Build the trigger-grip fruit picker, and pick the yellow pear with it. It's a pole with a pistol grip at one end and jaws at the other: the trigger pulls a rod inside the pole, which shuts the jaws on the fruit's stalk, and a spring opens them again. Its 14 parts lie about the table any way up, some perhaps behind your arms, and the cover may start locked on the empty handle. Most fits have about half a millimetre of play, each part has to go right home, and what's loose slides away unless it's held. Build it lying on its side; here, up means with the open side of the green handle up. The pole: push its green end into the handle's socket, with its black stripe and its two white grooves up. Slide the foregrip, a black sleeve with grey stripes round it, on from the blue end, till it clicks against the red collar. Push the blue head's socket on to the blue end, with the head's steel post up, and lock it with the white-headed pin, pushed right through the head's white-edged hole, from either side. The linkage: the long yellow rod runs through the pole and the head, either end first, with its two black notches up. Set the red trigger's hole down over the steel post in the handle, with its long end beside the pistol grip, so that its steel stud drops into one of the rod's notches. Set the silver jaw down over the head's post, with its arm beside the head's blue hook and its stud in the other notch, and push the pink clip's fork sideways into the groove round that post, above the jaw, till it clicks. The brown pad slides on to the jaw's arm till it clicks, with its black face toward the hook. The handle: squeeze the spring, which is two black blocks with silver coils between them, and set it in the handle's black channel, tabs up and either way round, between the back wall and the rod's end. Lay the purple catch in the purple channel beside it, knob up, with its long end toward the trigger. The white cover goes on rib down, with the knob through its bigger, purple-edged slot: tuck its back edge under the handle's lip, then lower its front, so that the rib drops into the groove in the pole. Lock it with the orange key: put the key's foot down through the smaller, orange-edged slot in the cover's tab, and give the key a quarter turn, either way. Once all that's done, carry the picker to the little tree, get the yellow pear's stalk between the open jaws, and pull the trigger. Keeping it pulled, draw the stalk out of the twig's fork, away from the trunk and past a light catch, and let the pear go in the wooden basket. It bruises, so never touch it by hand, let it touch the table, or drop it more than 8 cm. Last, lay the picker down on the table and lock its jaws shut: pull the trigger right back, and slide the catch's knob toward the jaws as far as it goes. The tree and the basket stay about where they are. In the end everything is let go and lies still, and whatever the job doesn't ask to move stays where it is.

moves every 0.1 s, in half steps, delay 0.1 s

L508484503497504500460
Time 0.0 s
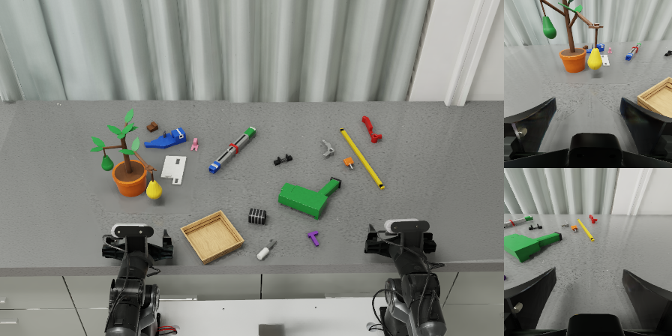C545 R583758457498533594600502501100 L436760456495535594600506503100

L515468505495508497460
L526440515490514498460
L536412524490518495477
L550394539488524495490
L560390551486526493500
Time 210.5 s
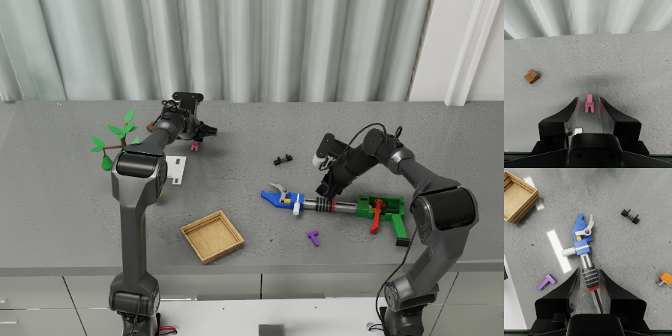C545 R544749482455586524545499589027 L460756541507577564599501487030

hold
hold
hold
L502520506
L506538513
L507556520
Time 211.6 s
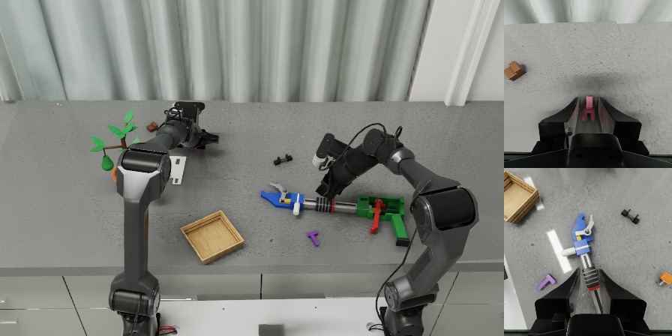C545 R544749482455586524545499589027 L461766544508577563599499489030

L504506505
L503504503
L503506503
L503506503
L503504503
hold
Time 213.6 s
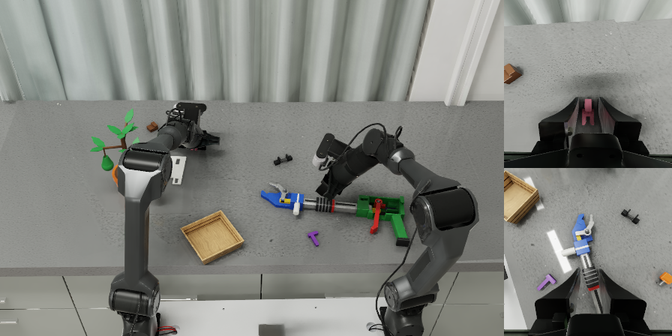C545 R544749482455586524545499589027 L462768545508577563599500487023

L499500498500500500484
L499502498500500500492
L500502497498500501492
L500502497498500501492
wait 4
R514498501499492498515 L503480497
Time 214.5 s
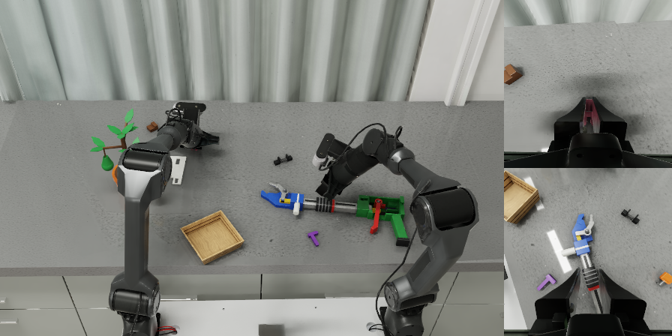C545 R544749482455586524545499589027 L461767545508577564599500488009

R528494499498482494515 L509458498500502500492
R544500496498470494507 L542444490502508499492
R553504494496460495500 L575434483504516499492
R550522491496460498500 L613438469504524499492
R543534489497462503500 L634444459502528499492
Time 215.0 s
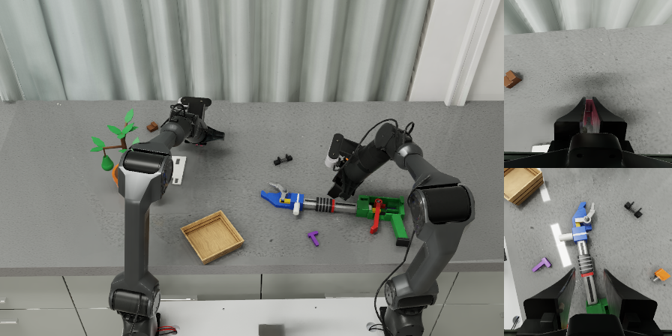C545 R553751483455588516532499595041 L468761543510577563599500483009

R529536488498468504500 L640452448500528500492
R521534482497472505500 L642456441502528499492
R507522481497482505500 L638464434502528499492
R499510480494488505500 L636470428502530499492
R493502482494492505500 L631476422502530499492
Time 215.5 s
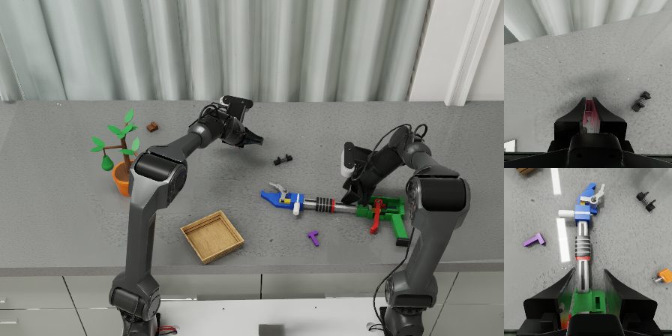C545 R559757483453587511517497598041 L496754532524577559593500463009

R491500484493494504500 L627482417502530499492
R491500484493496504500 L617488415502528499492
R493500482493496504500 L606496414502526499492
R493500485493496504500 L589504416502522499492
R494500490494498502500 L575508422502520499492
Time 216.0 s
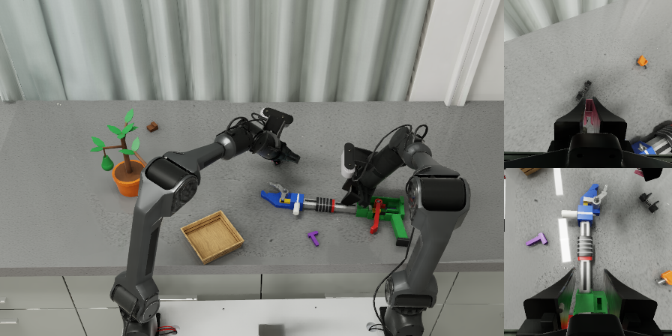C545 R559757482451587509515498599041 L521753515535577553584499445009

R498500494 L556512436503516497492
L540516445503514497492
L517518462503508497492
L502520472
L498510486
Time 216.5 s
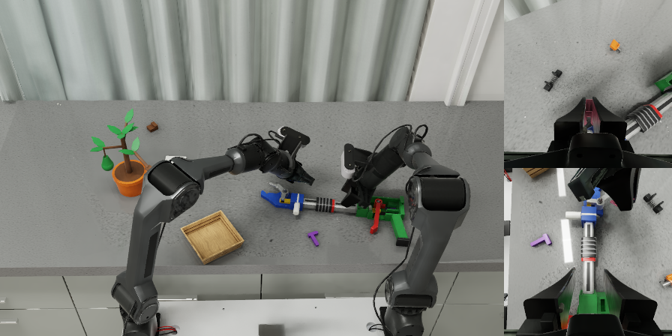C545 R559757481451587507515500599041 L529758502540577549578499438009

L503502495
L507496499
L507494499
L506496498
L506496498
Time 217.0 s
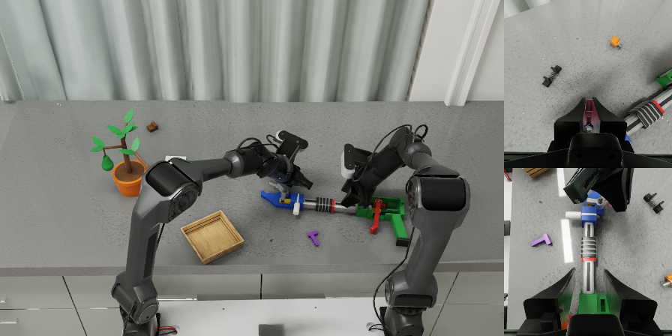C545 R559757481451587507515500599041 L528759501540577550578499438009

L506496498
L504498499
hold
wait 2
R494516500
R490532501
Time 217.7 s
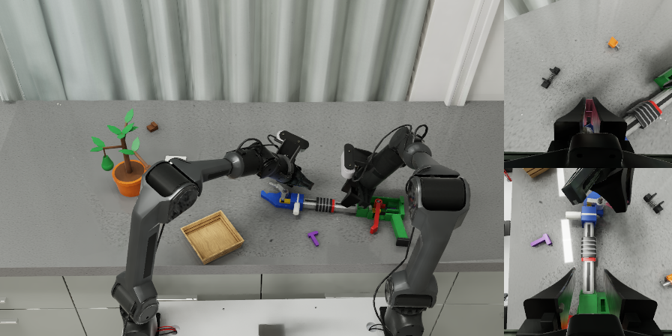C545 R559757481451587507515500599041 L529758501541576550578499437009

R487544503
R487550506
R490542506
R491536505
R495522504504496499500
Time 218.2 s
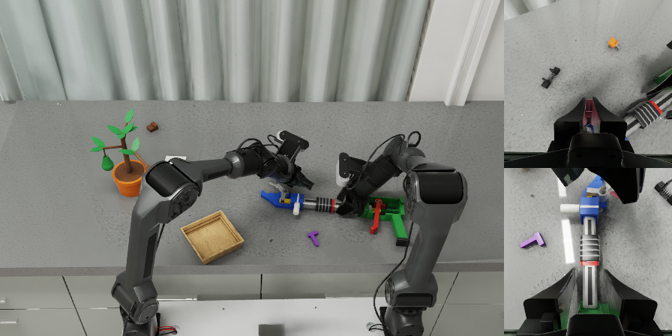C545 R556765481450587506516502599041 L529758501541576550578499437009

R498510501
R500504500
hold
hold
R501502502504498499460 L497508497
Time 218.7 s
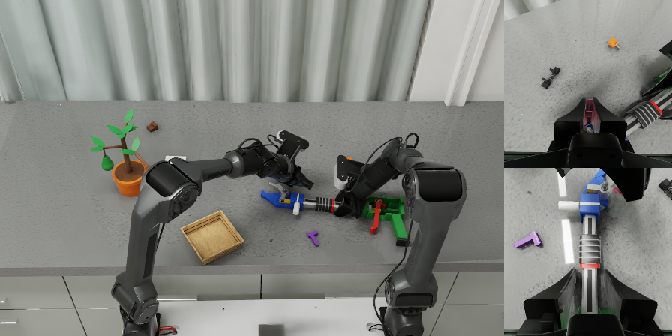C545 R556767481450587506515502599041 L529758501541576550578499437009

R501502502504500499460 L493516492502500499492
R500500500503500500474 L492516491
R500500500502500499480 L492510491
R500500500502500499480 L495502494
R501500502500500500480 L499498496
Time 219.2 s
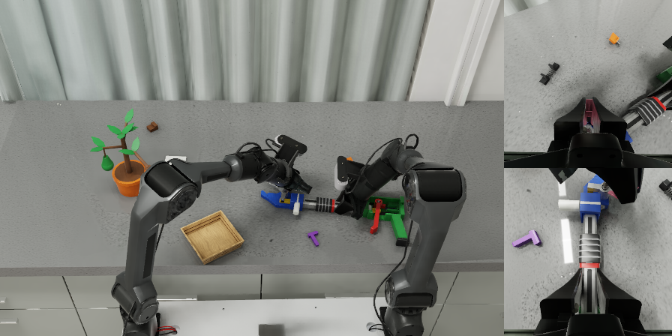C545 R556767481450587507514500599020 L528761500542576551578499437009

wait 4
L497502500
L497502500
L495504497
L493504495
L495504494
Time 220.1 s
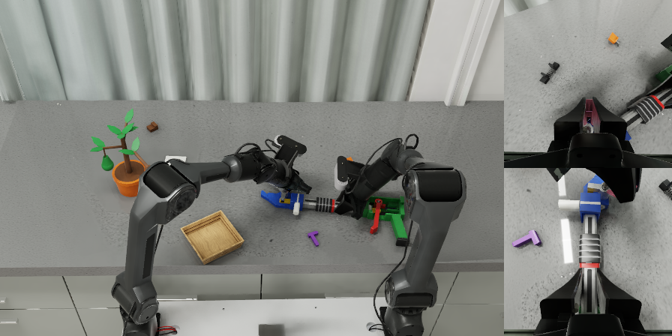C545 R556767481450587507514500599020 L528760499542576551578499437009

L495502494
L495502494
L495502494
L492502488
L490502485
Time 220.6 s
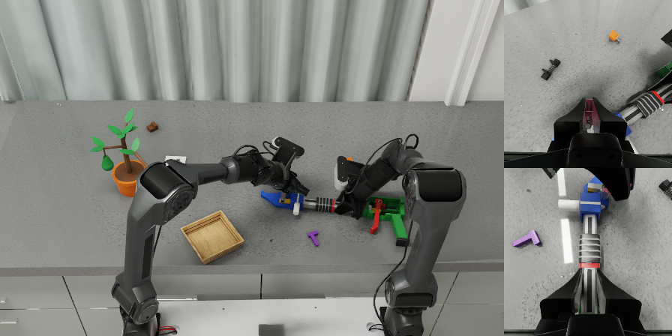C545 R556767481450587507514500599020 L526761498542576551578499437009

L490502485
L491502487
L494504487
L494504490
L496504493
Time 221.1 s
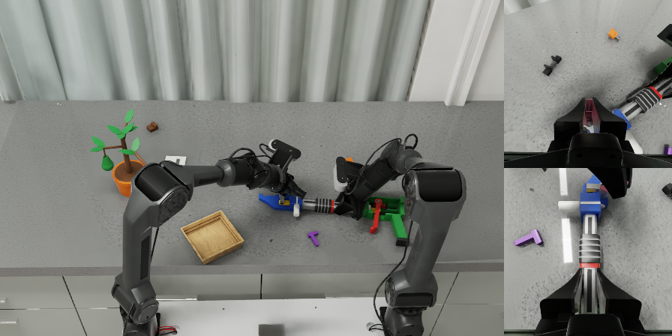C545 R555767481450587506511500599020 L524760496542575551578499437009

L498504494
L500504500
L502502506
L502502506
L502502506
